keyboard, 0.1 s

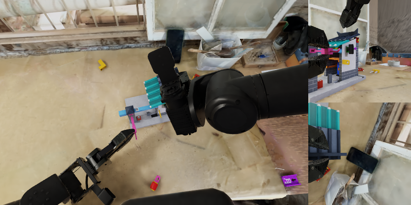R 70 490 308, 6 67 74, 91 -34 23, 19. L -79 598 153, 72 0 69, 0 100 0, 13. Camera 718, 0 91 40, 100 0 0

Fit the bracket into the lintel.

R> x1 L> a1 r1 w2 x13
